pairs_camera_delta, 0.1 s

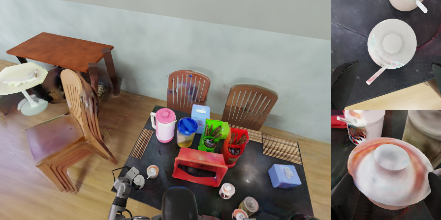R 404 583 938, 11 -35 93, 99 11 -7, 59. L -186 428 1027, 27 33 91, 79 47 -40, 82. Camera 1151, 2 -67 -74

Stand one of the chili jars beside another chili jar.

R: position x=+1 y=-2 z=-1 rotation rx=+0.6 ry=-0.2 rz=+0.1 grip=-6 | L: position x=+0 y=+0 z=+0 rotation rx=+0.1 ry=+0.0 rz=+0.0
